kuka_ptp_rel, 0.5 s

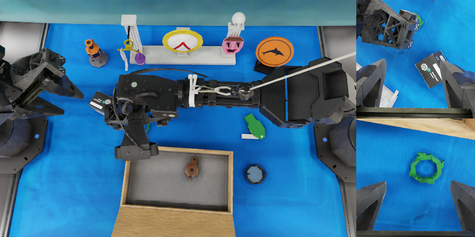R joints -4 50 -43 1 85 -101, 38 97 53, -1 -2 -100, -11 99 -1, 66. L joints 28 -43 49 -27 61 103, 30 227 211, -15 -55 -82, -44 78 -44, 55. Camera -137 -2 687, 28 1 -96, 2 -100 -1

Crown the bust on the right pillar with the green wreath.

R: PTP_REL {A1 -0.13, A2 1.57, A3 0.39, A4 -0.45, A5 -1.37, A6 -0.92}
R: GRIP(66.7)
L: PTP_REL {A1 -9.07, A2 -1.06, A3 1.16, A4 6.37, A5 -4.28, A6 -7.87}
L: GRIP(55.1)
